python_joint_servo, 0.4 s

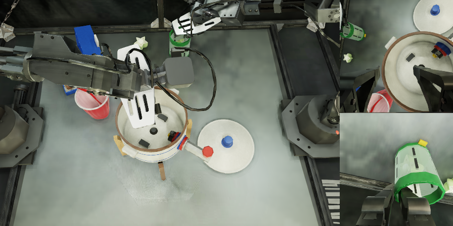R joints -35 17 11 -25 41 51, 325 -94 81, 44 17 -88, -36 93 1, 4. L joints -16 9 -14 27 83 -21, -16 19 270, 37 -31 -88, -93 -19 -32, 51. Camera -317 -14 778, 44 -1 -90, -3 -100 0
right.servo_j([-0.607, 0.297, 0.192, -0.441, 0.710, 0.899])
right.gripper.move(0.004)
left.servo_j([-0.272, 0.161, -0.242, 0.470, 1.453, -0.362])
left.gripper.move(0.051)

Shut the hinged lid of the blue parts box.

right.gripper.move(0.000)
left.servo_j([-0.151, 0.140, -0.281, 0.428, 1.598, -0.226])
left.gripper.move(0.052)
